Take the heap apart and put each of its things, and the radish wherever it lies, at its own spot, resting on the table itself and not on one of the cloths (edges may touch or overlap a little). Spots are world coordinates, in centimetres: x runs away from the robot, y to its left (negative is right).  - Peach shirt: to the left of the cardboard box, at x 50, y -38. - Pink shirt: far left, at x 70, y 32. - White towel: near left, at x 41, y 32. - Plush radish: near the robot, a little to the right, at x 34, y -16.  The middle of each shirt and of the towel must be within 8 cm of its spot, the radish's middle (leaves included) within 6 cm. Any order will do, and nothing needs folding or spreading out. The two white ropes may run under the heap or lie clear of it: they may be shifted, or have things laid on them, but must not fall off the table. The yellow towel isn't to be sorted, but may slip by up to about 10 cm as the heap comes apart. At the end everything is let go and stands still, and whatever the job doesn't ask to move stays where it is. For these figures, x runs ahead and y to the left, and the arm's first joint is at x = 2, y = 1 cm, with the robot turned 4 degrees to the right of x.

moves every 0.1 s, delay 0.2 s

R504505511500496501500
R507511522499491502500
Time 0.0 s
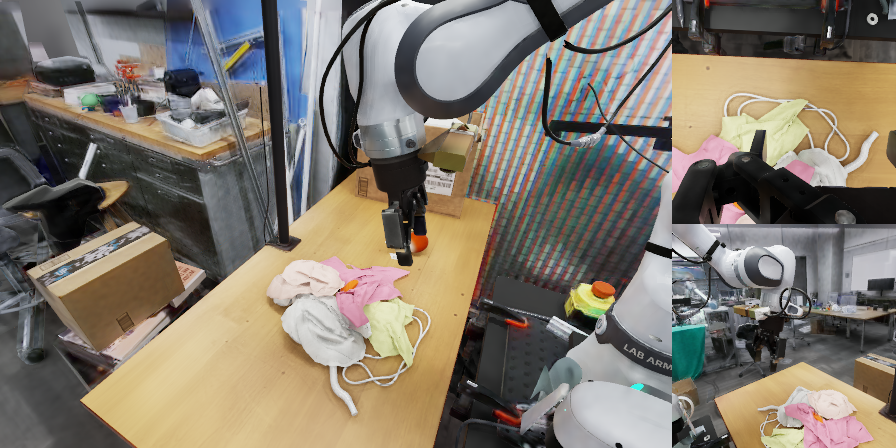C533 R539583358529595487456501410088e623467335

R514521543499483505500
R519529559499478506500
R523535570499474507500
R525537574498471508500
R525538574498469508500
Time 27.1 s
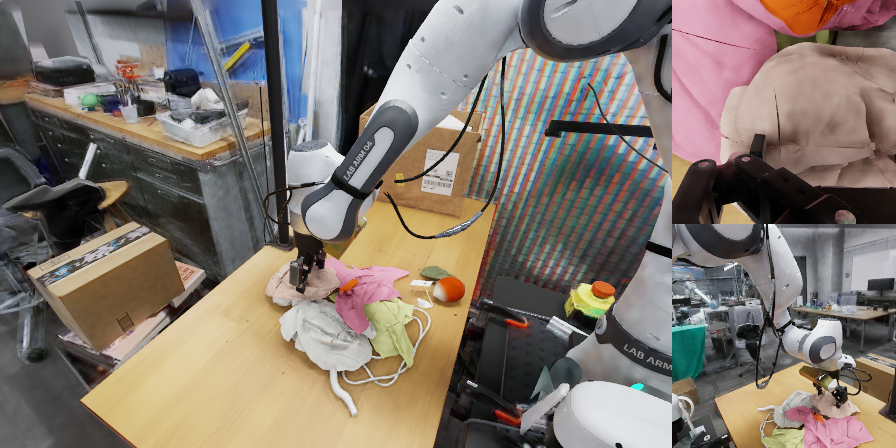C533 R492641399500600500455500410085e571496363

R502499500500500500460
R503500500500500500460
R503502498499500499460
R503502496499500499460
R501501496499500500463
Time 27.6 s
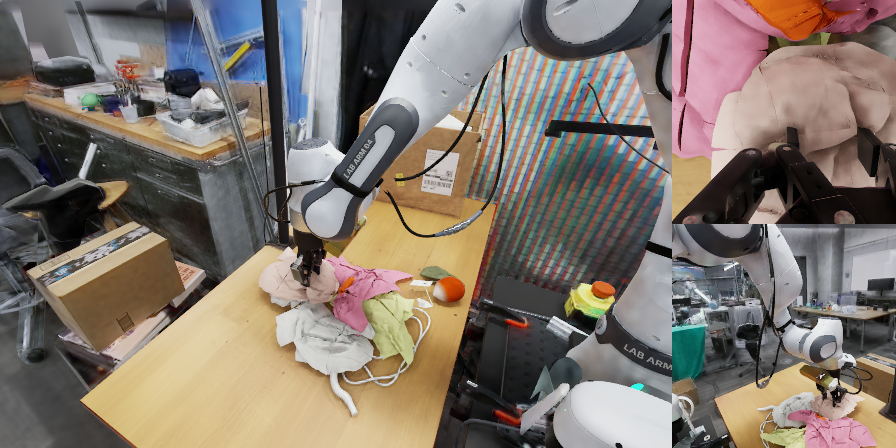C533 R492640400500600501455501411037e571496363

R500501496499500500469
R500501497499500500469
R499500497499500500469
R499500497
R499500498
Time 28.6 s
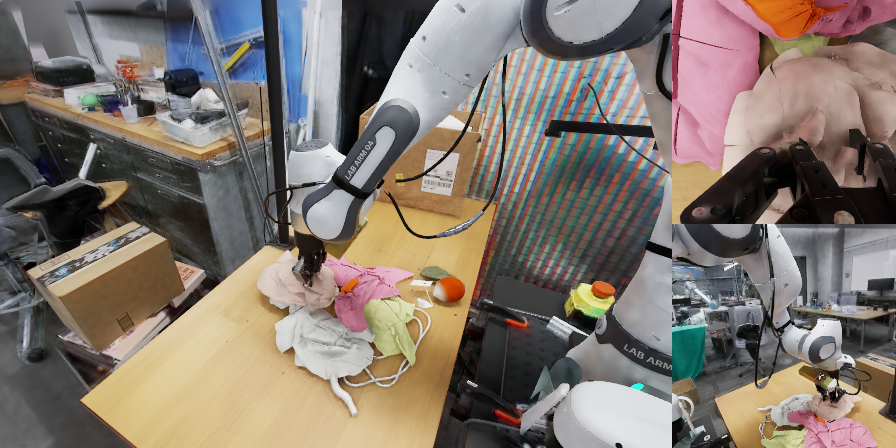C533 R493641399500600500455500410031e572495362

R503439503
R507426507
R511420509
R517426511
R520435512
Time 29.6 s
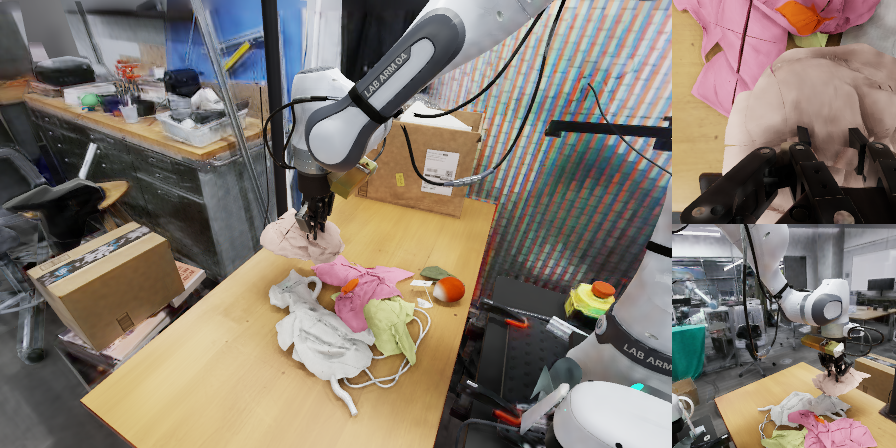C533 R496608405500600501454501411031e586482357

R505491500
R505490501
R504490501
R503492501
R502495501
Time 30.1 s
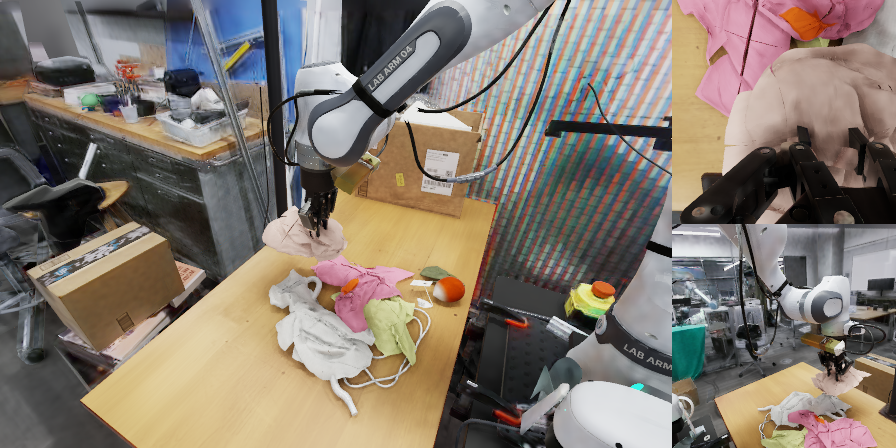C533 R497607404500600500455500411031e587480357

hold
hold
R500502500
R499502501
R499502501
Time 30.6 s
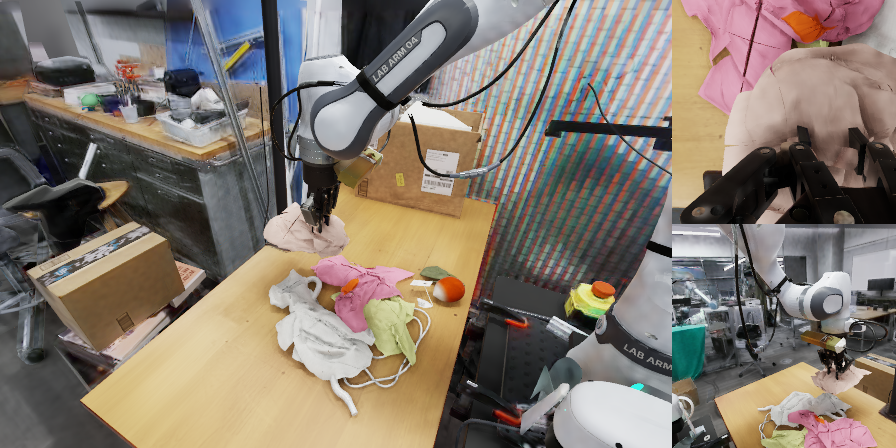C533 R498605404500600500455500411031e589479356

R498501501
R498501500
R498501500
R498501500
R498501500
R498501500
R498501500
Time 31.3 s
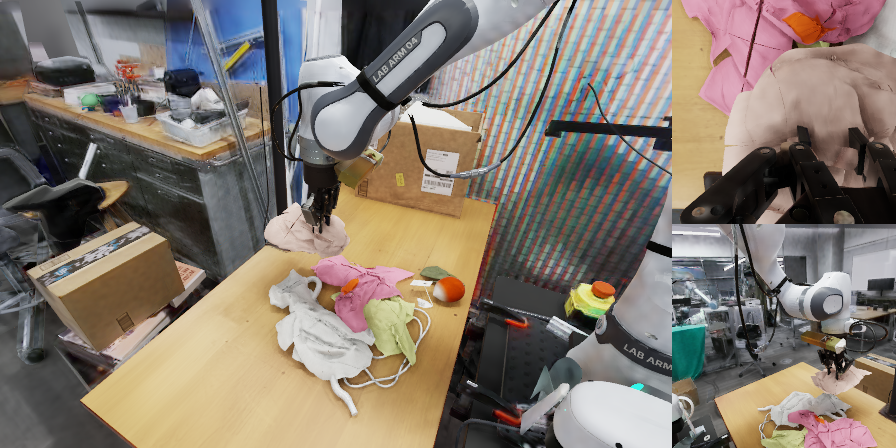C533 R498605405500600500455500411031e589479357

R507502509
R516503518
R532506534
R544507545
R554508554
R558507557
R560507556
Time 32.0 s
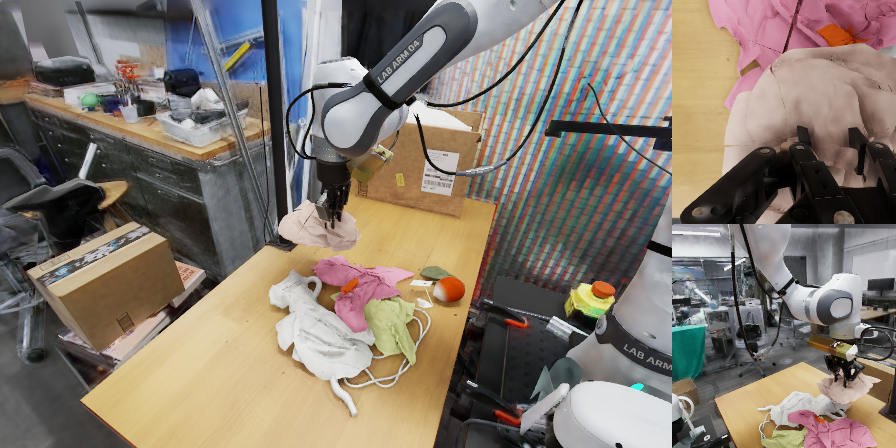C533 R509608417502600499455500411031e591479359

R559507554
R558509553502499502490
R556510553502499502490
R555514554
R554518555
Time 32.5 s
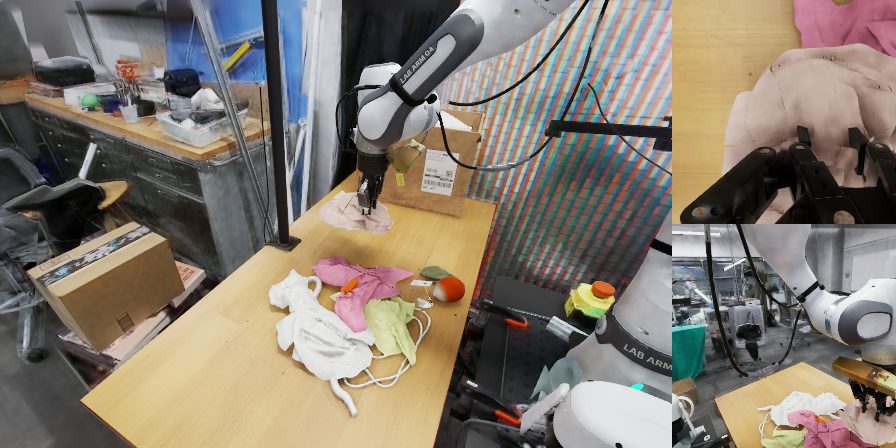C533 R533612439502600499455500411031e596480366

R553523557
R552527558
R545530556
R539531554
R527533544
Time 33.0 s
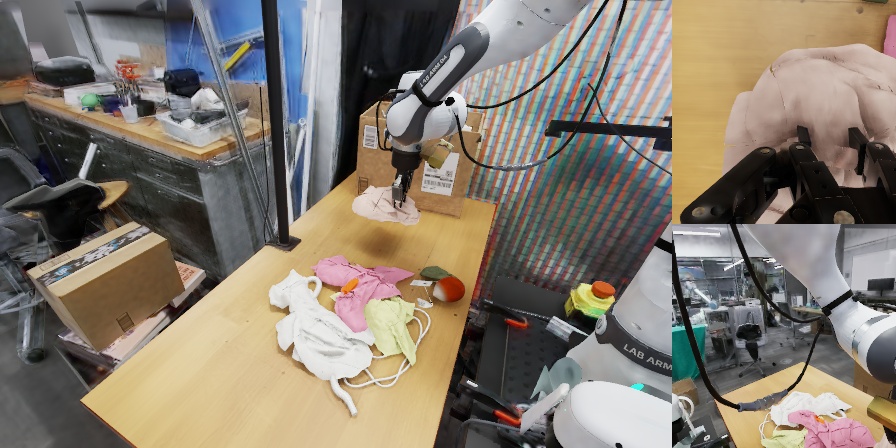C533 R556618458501600499455500411031e599482374

R518534536
R509535527
R504534521
R501532517
R500529515
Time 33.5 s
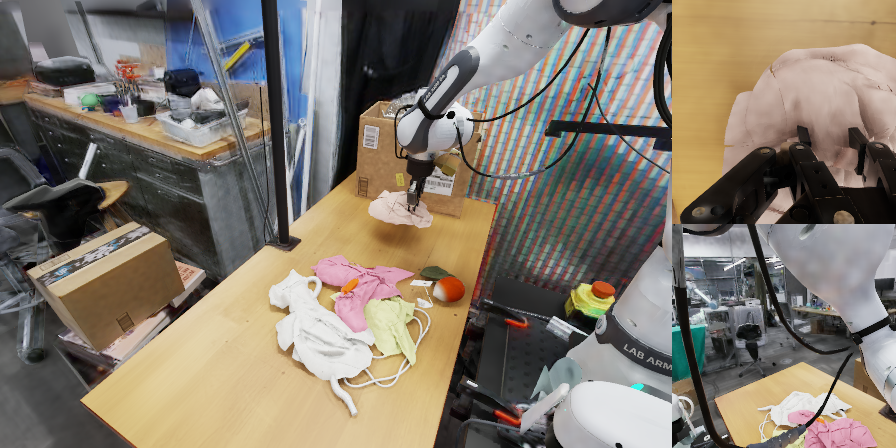C533 R566629468502600499455500411031e598489383

R498521513
R496513511
R495506510
R494503508
R495502507
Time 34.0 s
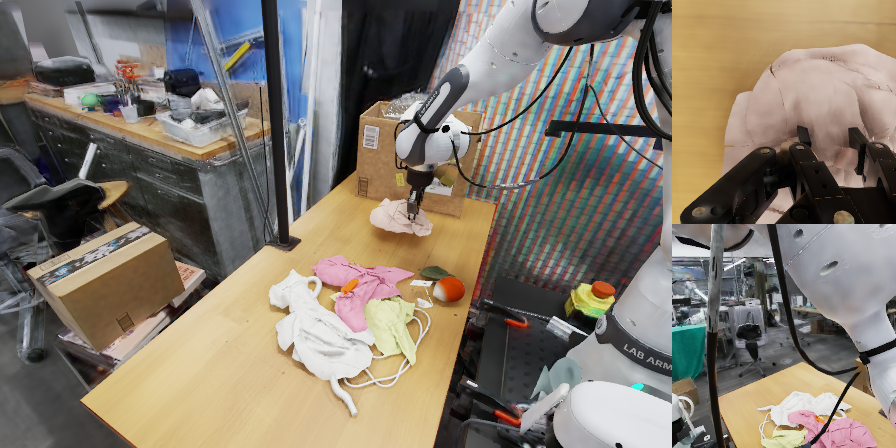C533 R567636470502600499455500411031e597494388

R497503506
R499503504
R499503502
hold
hold
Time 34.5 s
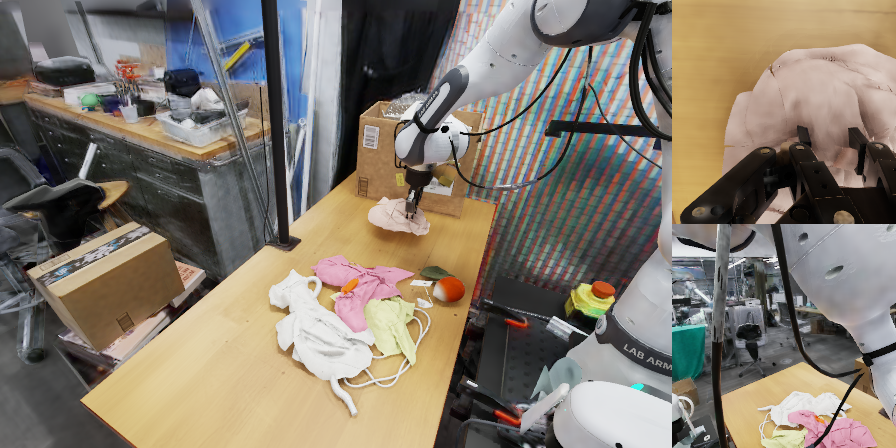C533 R566636472500600500455500411031e597494389

hold
hold
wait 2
R501499499500500500540
R501499499500500500540
R501499499500500500540
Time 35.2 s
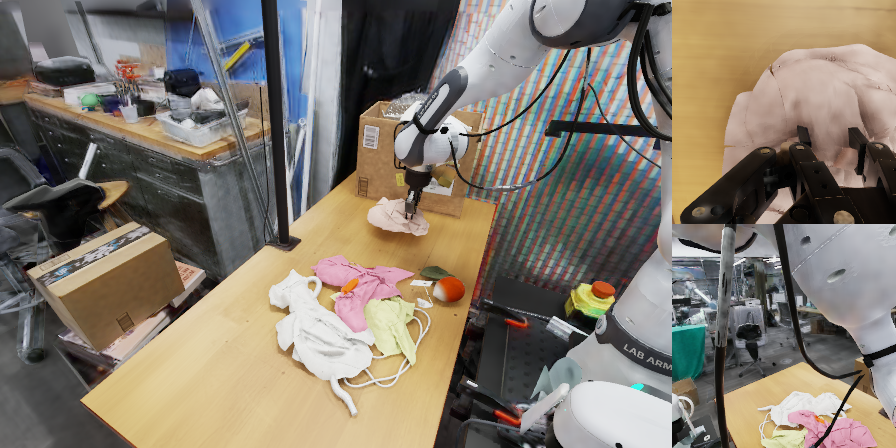C533 R566637472500600500455500410031e597495389

R501499499500500500540
R501499499500500500538
R501499499500500500530
R501499499500500500521
R501499499500500500511
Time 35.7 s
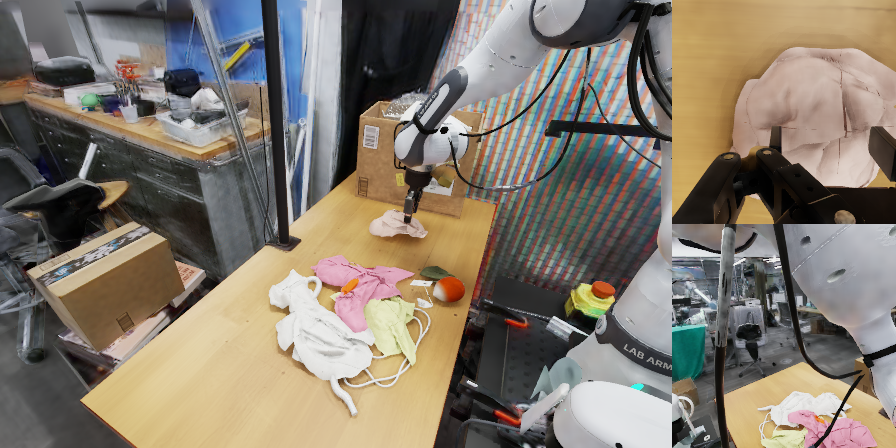C533 R566637472500600500455500411076e597495389

hold
hold
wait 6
R500485498500502500500
R500471498500505500500
R489455482500510500500
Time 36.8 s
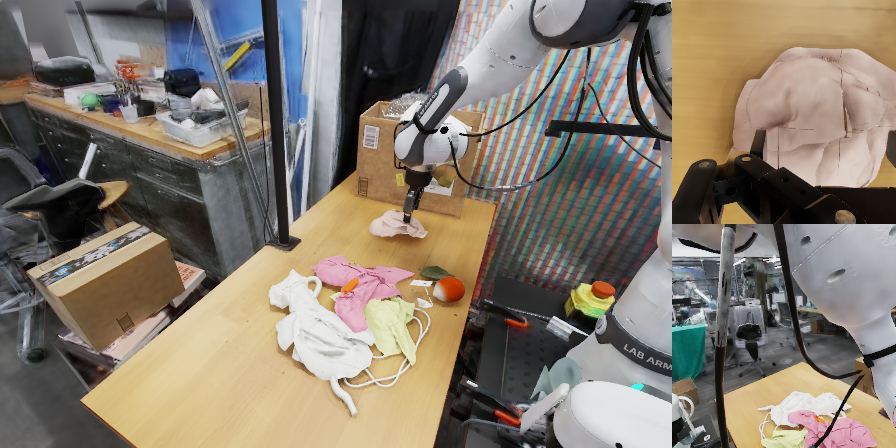C533 R566636473500600501455500411088e597493388

R479444463499515499500
R465451440498516499500
R456461424497516498500
R455473416497516498500
R457480415498517497500
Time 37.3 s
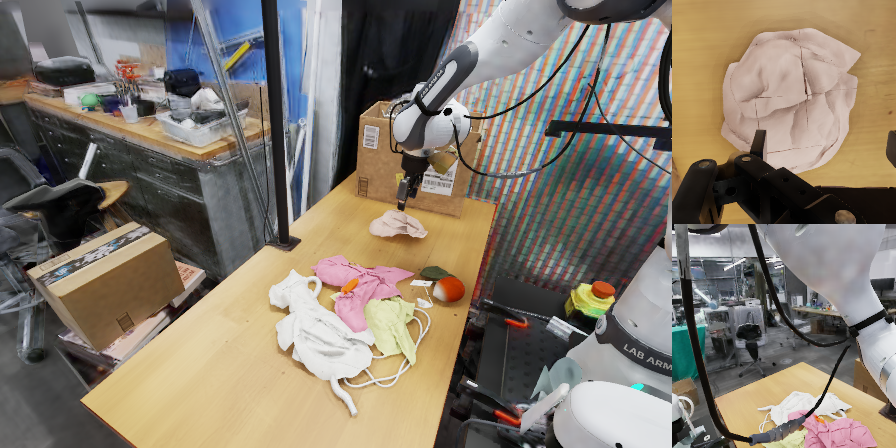C533 R555621463497600502444500417088e598485378

R460483418498517496500
R461483421499517496500
R461482425500517497500
R461482426500516497500
R465483434500515497500
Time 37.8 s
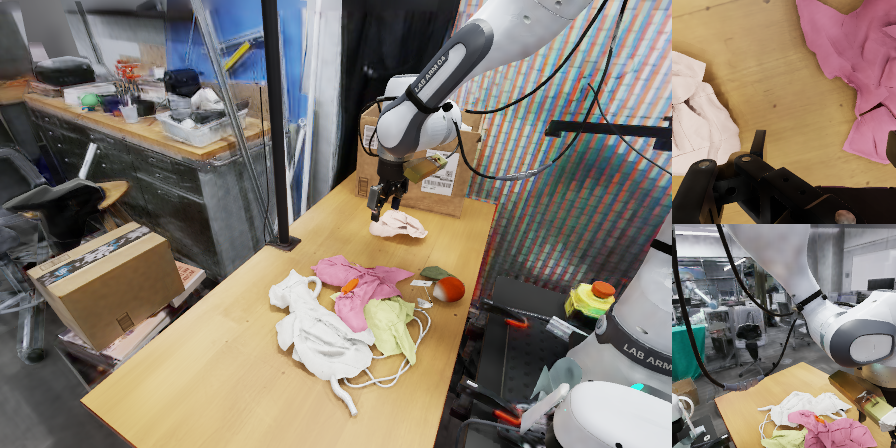C533 R535615432498600500429498429088e598478363

R470484442500514497500
R479487457500511497500
R486490469500509496500
R495493483500506496500
R501496492500505496500
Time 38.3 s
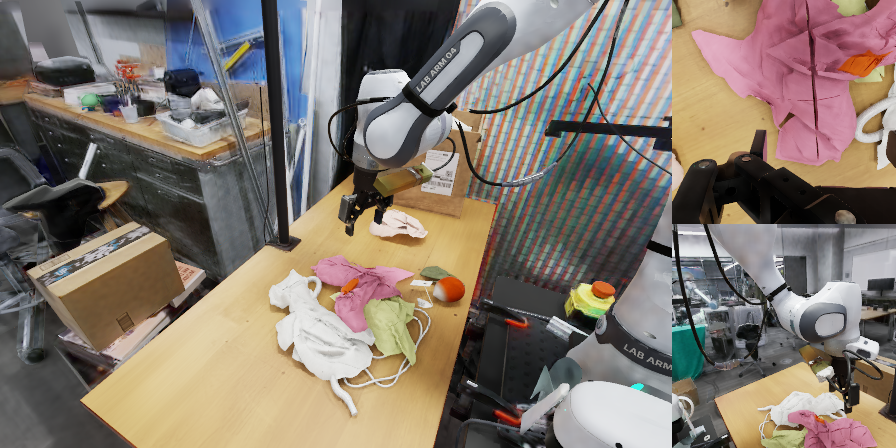C533 R521610411497600499420497440088e598474355

R504497497501504496500
R505498499501503496500
R504497499501502496500
R504497499500502497500
R502497499500502497500
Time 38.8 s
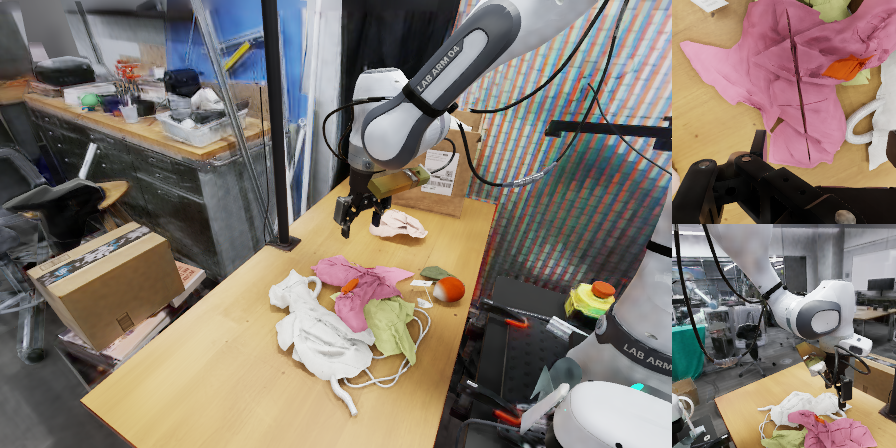C533 R521610410498600500419498442088e599474354

R501497499
hold
R498499500
R497500501
R498501501
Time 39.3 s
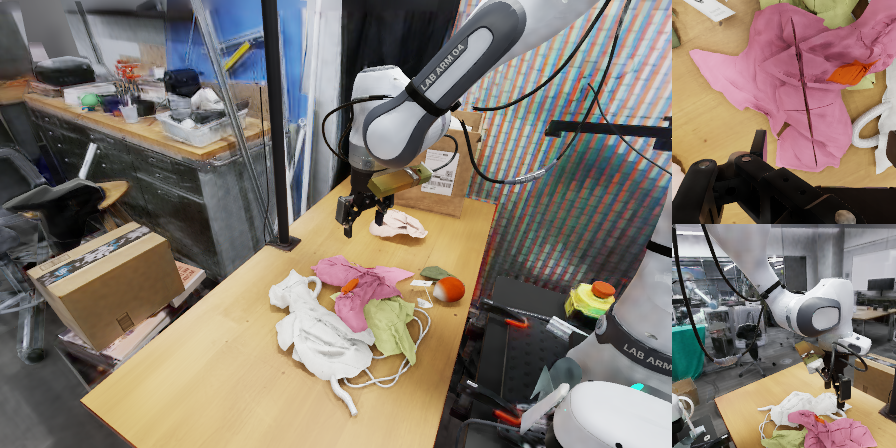C533 R522609409501600500418500443088e599474353

R498502501
R499502501
R499502500
R499502500
R499502501
R501513500500506500500
R503524499500512500500
R506543497500522501500
R508559496501529502500
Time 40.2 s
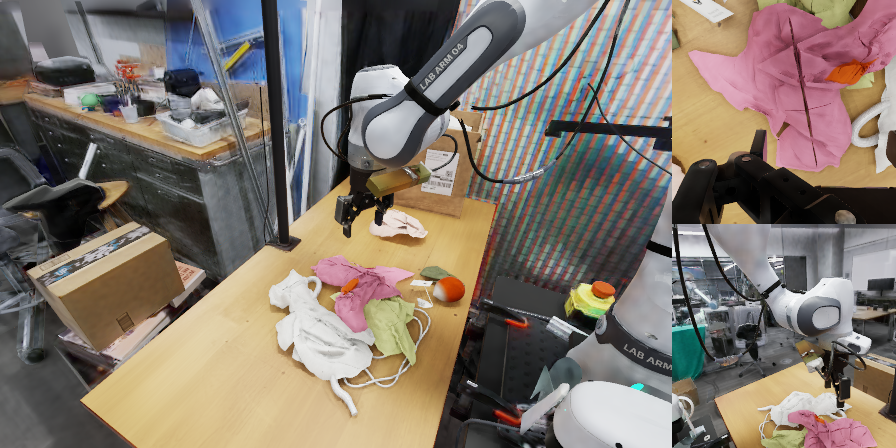C533 R523610409501600499415501447088e597475354

R509568495501532502500
R509570495501533502500
R506560498501527502500
R504551501501521502500
R502543503502513502500
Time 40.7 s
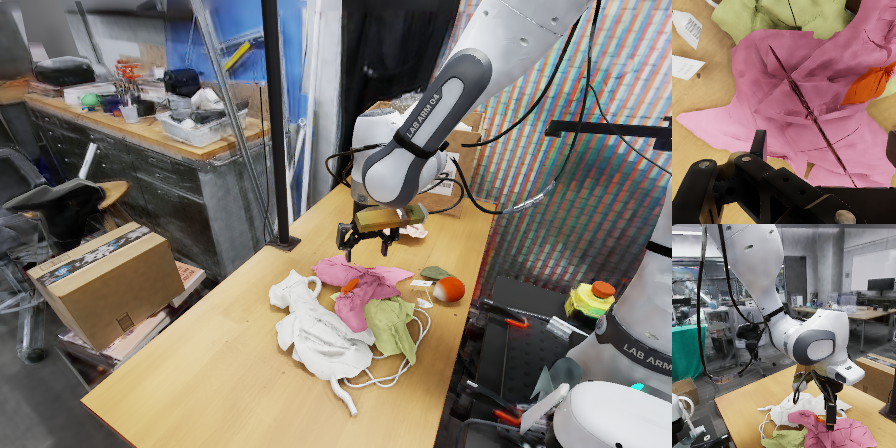C533 R526632406502600498402502480088e588481359

R500538504502508503500
R498534505502505503500
R497531505501503503500
R496522505501502503500
R497514505501502502500
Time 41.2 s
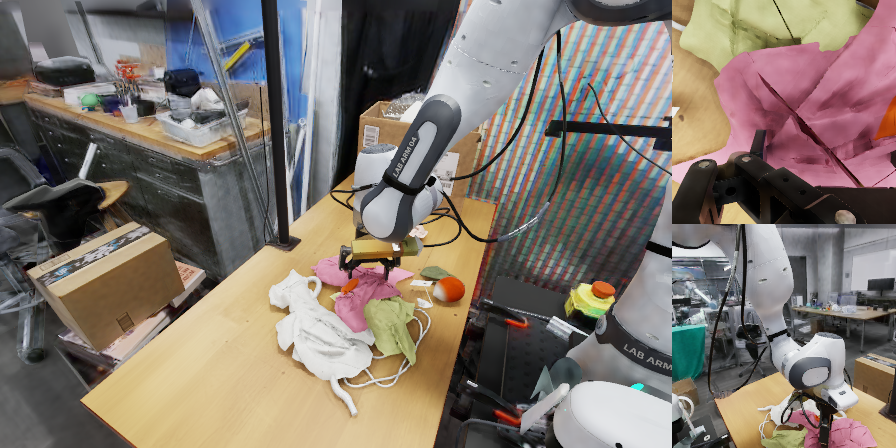C533 R527646405502600499401502490088e580488362

R498510504
R499509504
R499509503
R499508503
R500508503
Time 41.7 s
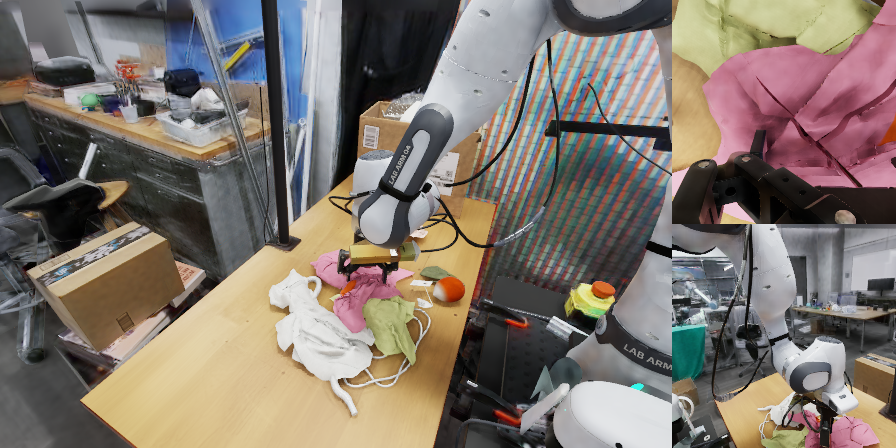C533 R527647406502600499400502491088e578490363

R500507502
R501506501
R501506501
R501506501
R502505500
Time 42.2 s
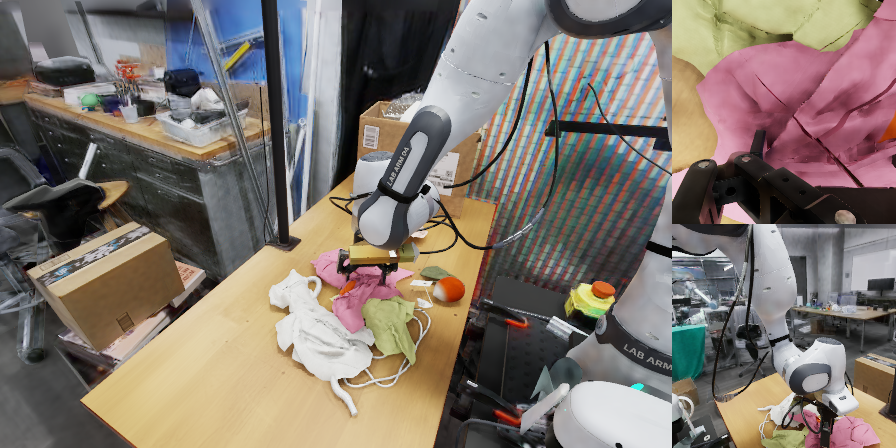C533 R526648406501600500400501492088e577490364

R502505500
R502504500
R502504500
R502504500
R502504500
R502504500
R502504500
R502504500
R502504500
R502504500
R502504500500499501460
R502504500500499500460
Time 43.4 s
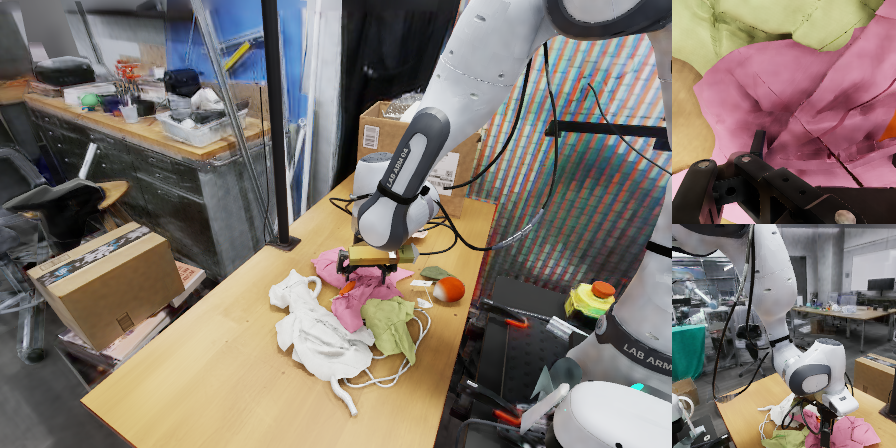C533 R526648406500600500400500492088e577491364

R503504499500499500460
R505505497499499499460
R507505496499499499460
R506504496499499499460
R507505496499498499460
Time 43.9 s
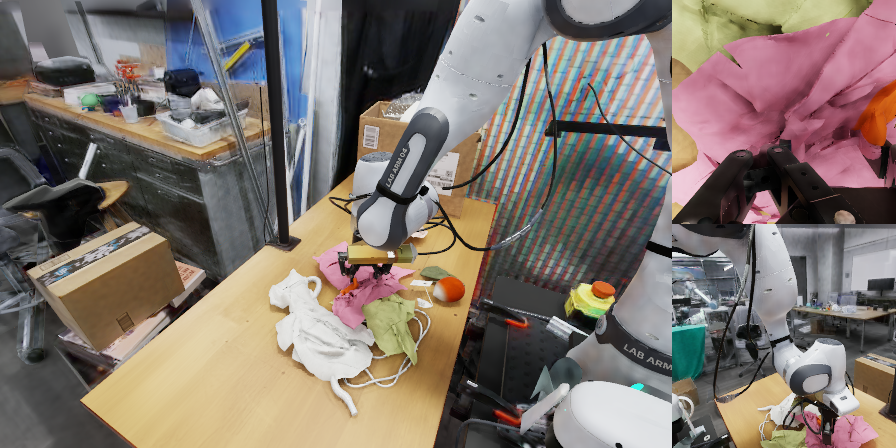C533 R525648408499600501400499493047e577491364

R507507494499498499461
R508510492498498498470
R509513492498498498481
R508514492498498498490
R508513492498498498490
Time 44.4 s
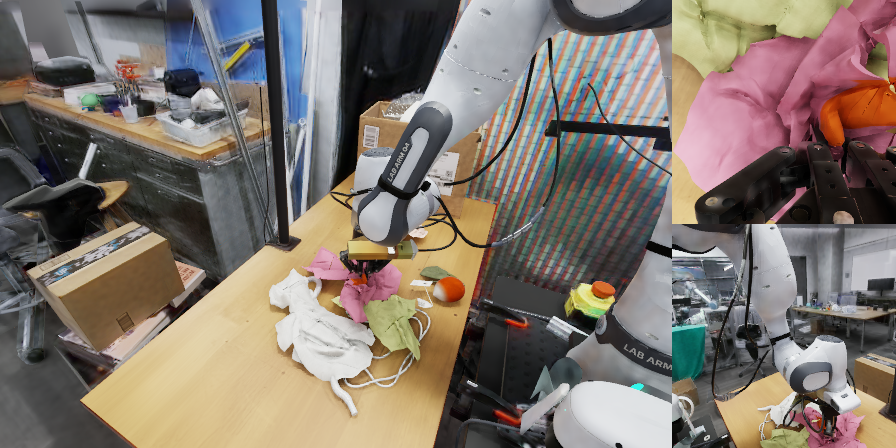C533 R524646408498600501400498494011e578490364

R508513492498498498490
R508513492498498498490
R508513492498498498490
R508513492498498498490
R508513492498498498490
R508501492498498498490
R508488492498498498490
R508466492498498498490
R508445492498498497490
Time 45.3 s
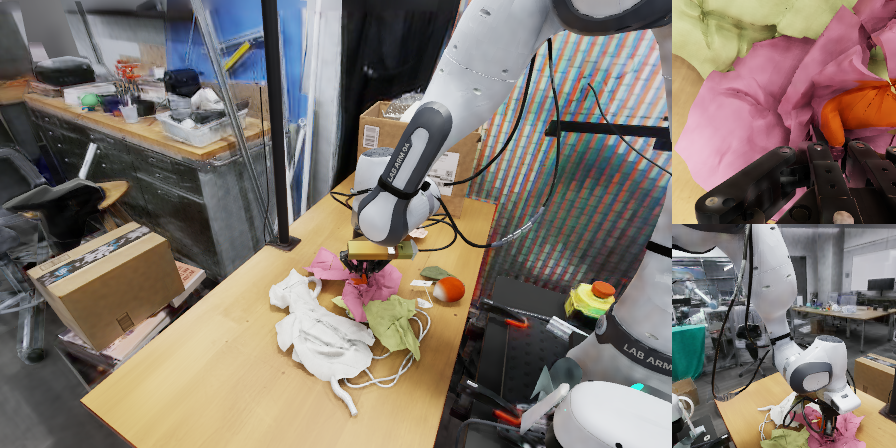C533 R524646408498600501400498494011e579488363

R506426491499498498490
R505413491
R503406488
R503405485
R503413483
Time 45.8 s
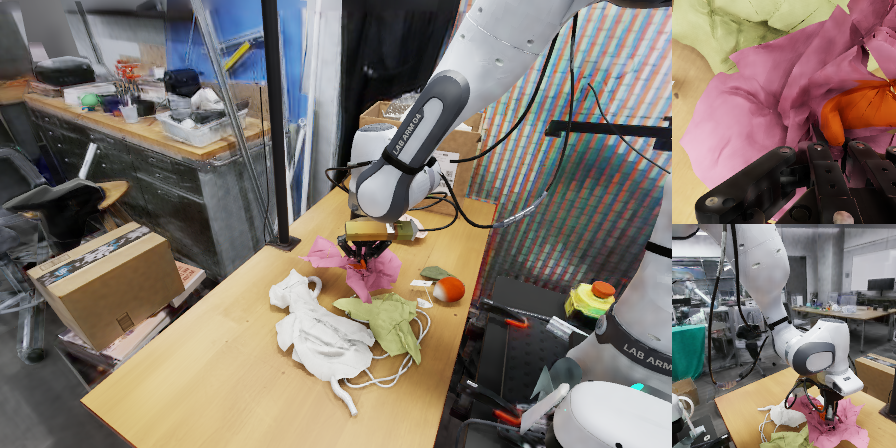C533 R522628408499600500400499492011e587481357

R503422482
R504438485
R505451488
R507467493
R508477496
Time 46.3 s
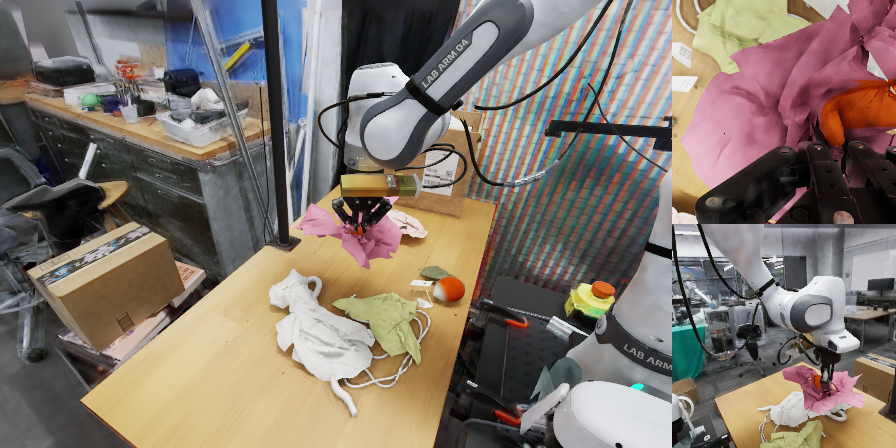C533 R519605403498600499400498491011e600473350

R509484498
R509486499
R508486499
R508486499
R507486499
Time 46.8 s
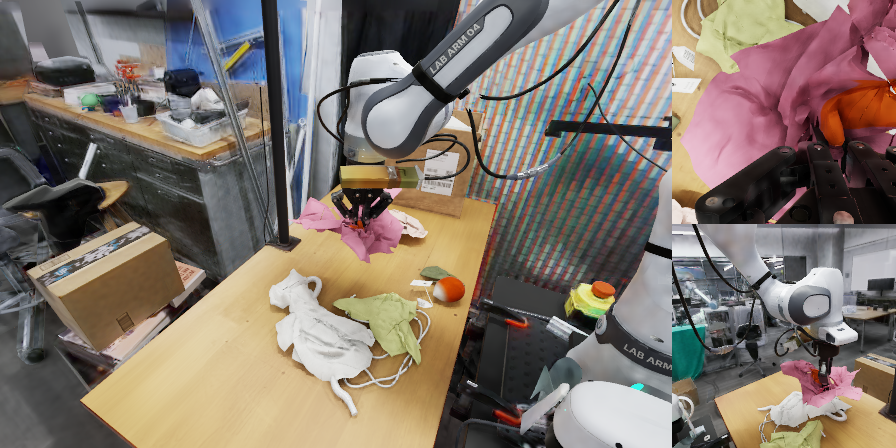C533 R519603402499600499400499491011e603471349

R505489499
R504493499
R503498499
R502502499
R501504499
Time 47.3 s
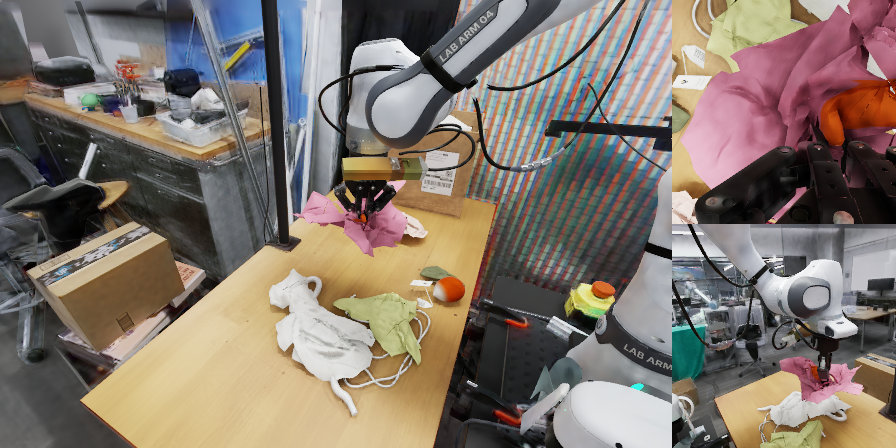C533 R520598402500600500400500492011e606471348

R501504499
R499502500
R498502501
R498501501
R498501501
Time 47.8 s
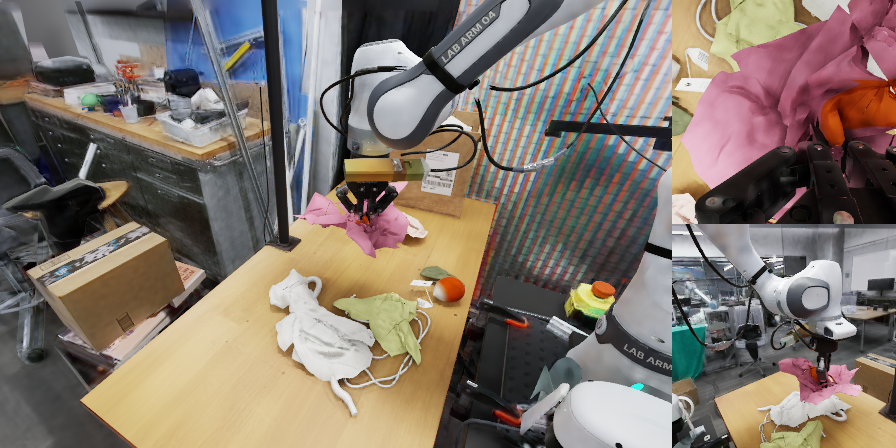C533 R521599402500600500400500492011e606471348

R498501501
R498501501
R487502494
R476503487
R457504475
R441506466
R429509461
R423511458
R421514458
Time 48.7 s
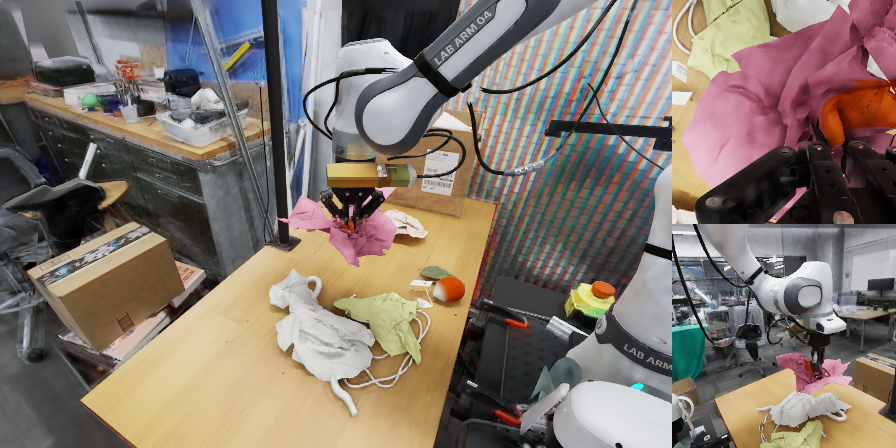C533 R508598392498600501400498491011e601472347

R421514458498501497490
R423517457498502497490
R424519455498502497490
R428526453498501497490
R432533451498501496490
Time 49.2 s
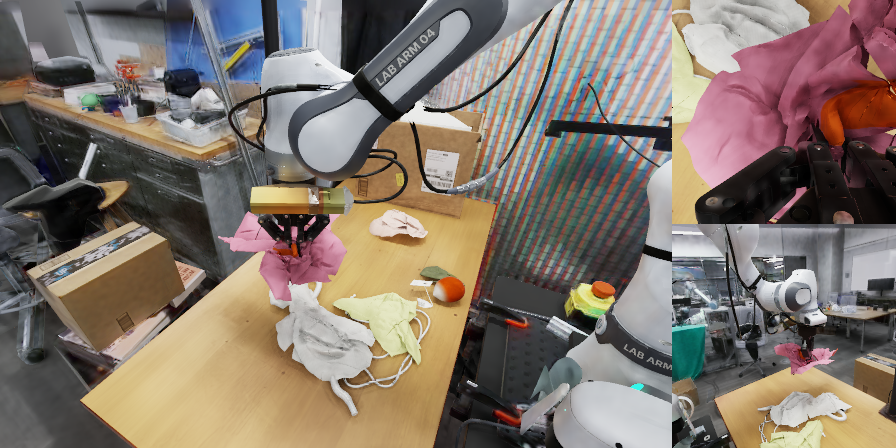C533 R481601374497600502400497492011e584480345

R441545450498501496490
R448555450498501496490
R453561456499501497490
R455562461499501497490
R459556471
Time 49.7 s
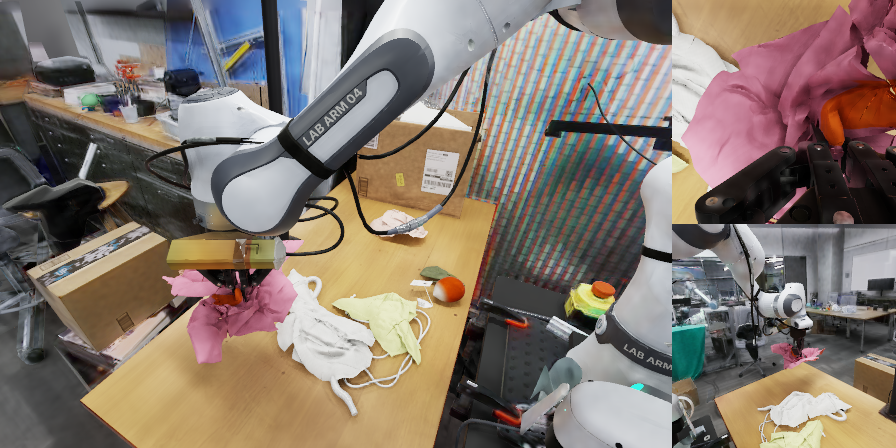C533 R461615354498600501400498492011e568494341

R462550479
R469543487
R474538491
R480534493
R484531494
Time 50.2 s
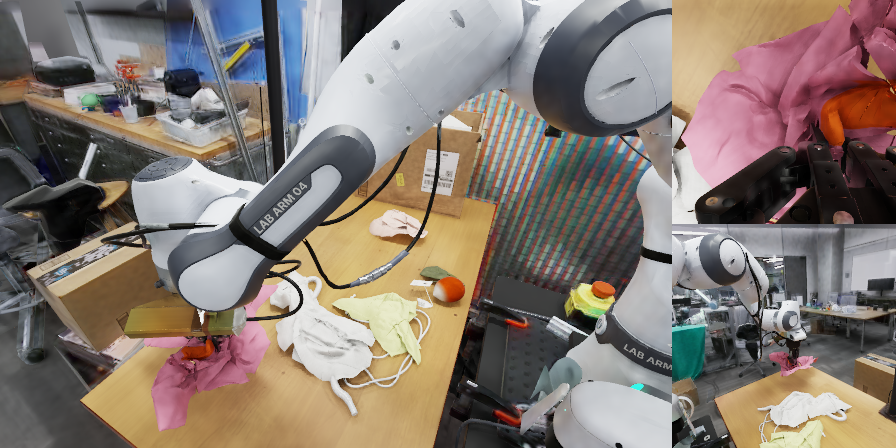C533 R451632345500600501400500493011e556509338

R488523495
R491515497
R493509498
R495506498
R496505498
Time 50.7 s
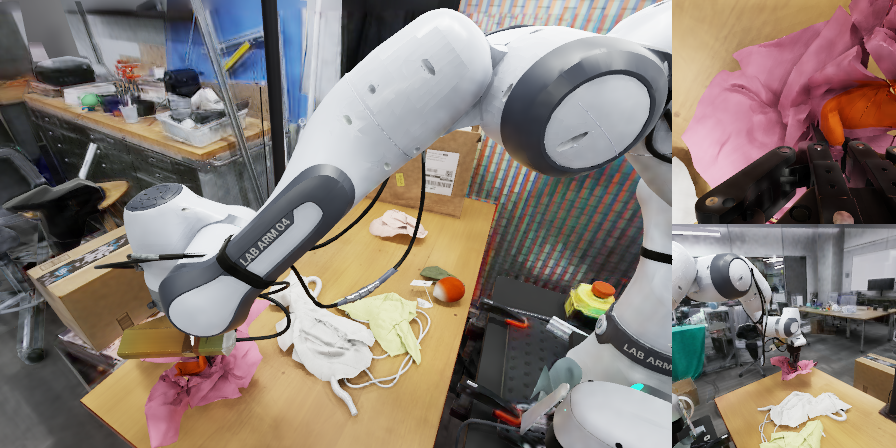C533 R448639344500600501400500493011e553516338

R497506498
R498506498
R500505499
R501502500
hold
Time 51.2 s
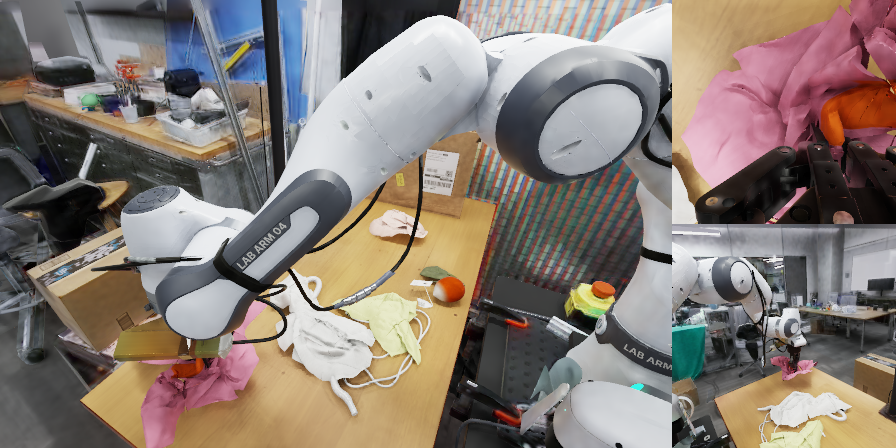C533 R446640344499600501400499493011e552517338

R501498501
R501498500
hold
hold
hold
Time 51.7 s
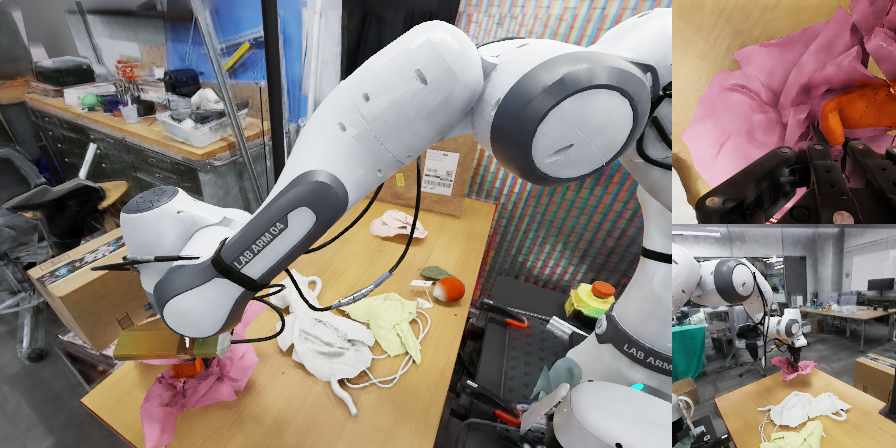C533 R446640344500600500400500493010e552518338

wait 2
R501500500500500500540
R501500500500500500540
R501500500500500500540
R501500500500500500540
R501500500500500500540
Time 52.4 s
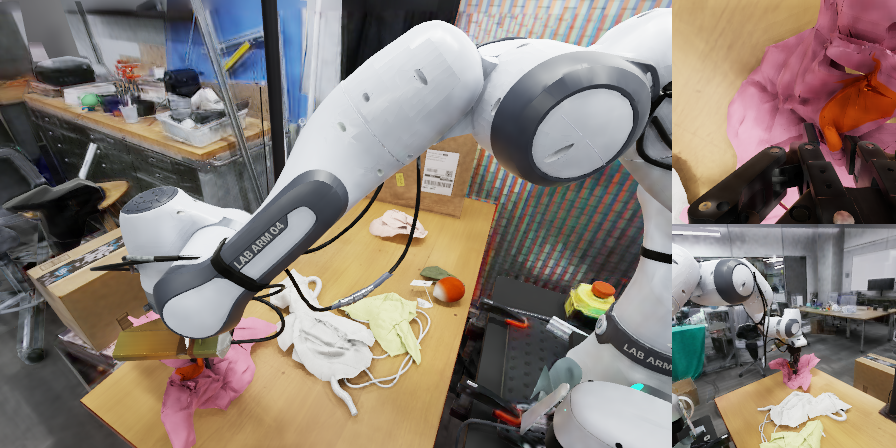C533 R446640344500600500400500493030e552518338

R501500500500500500540
R501500500500500500540
R501500500500500500530
R501500500500500500521
R501500500500500500512
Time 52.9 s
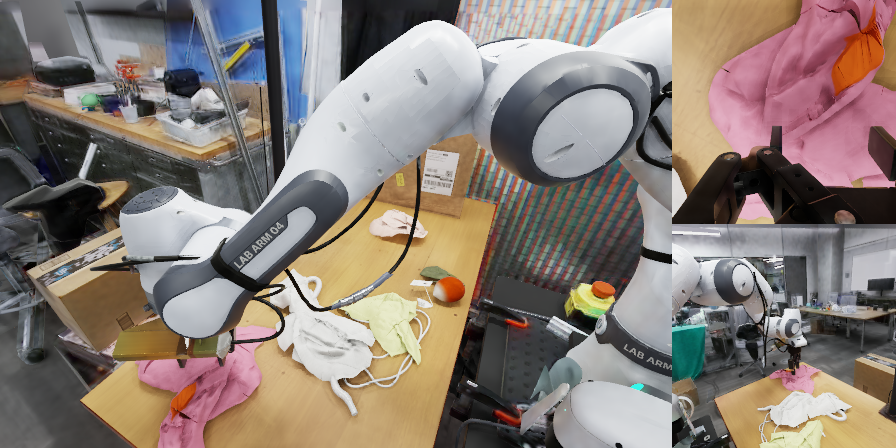C533 R446640344500600500400500493076e552518338

hold
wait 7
R501485500500496500500
R501472500500493500500
R514452506500484500500
R528436512500477500500
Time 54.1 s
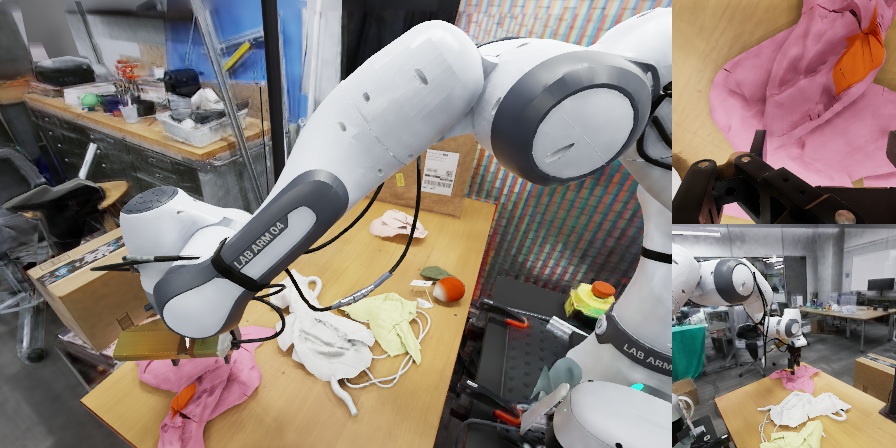C533 R446639344500600500400500492088e553515339

R554441523500473499500
R574452531500472498500
R589467536500472498500
R594477537500473500500
R593482535500473501500
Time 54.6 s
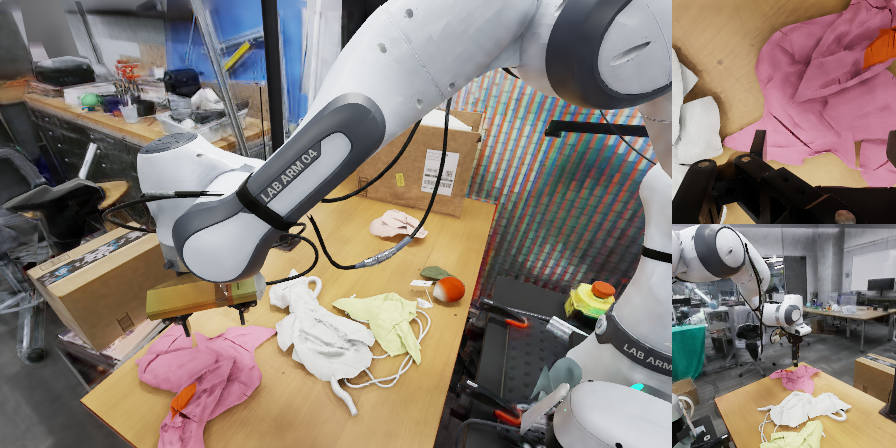C533 R460621352501600500407501464088e564499342

R591482533500473502500
R580482528500476502500
R569482525501479503500
R551484518501483503500
R537486513501486504500
